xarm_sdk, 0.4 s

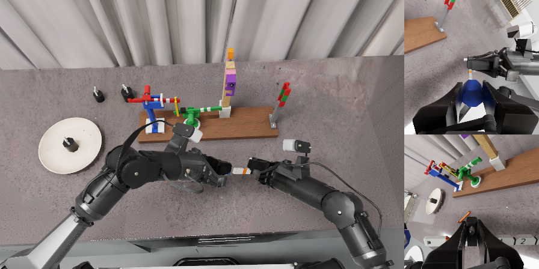R 252 -128 188, 61 60 -52, 19 -74 -64, 14. L 220 -36 252, 19 -76 -62, -59 -60 55, 27. Camera 2 9 852, 45 -1 -89, -3 -100 0
right.set_servo_cartesian([252.1, -127.9, 187.5, -129.0, -34.6, -20.9])
right.set_gripper_position(117)
left.set_servo_cartesian([220.1, -36.5, 251.5, 138.7, -34.0, -18.2])
left.set_gripper_position(232)

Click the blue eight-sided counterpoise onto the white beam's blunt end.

right.set_servo_cartesian([252.1, -128.0, 187.4, -129.0, -34.6, -20.9])
right.set_gripper_position(0)
left.set_servo_cartesian([220.7, -46.6, 239.5, 139.6, -33.6, -19.0])
left.set_gripper_position(0)
